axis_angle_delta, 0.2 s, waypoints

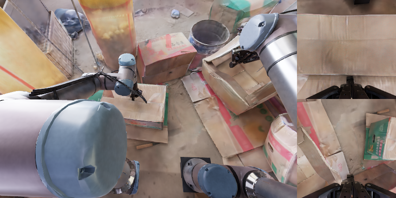R 472 -366 505, 14 14 -98, 3 99 15, 0. L 424 124 215, -17 2 -99, 11 99 0, 1. Camera 82 0 945, 42 3 -91, 3 -100 -1

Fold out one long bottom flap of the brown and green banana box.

right position: 0.0 0.0 0.0; rotation: -0.46 -0.64 0.61 0.2; gripper: 0.0
left position: -0.7 0.1 0.1; rotation: -0.26 0.17 -0.95 0.6; gripper: 0.0
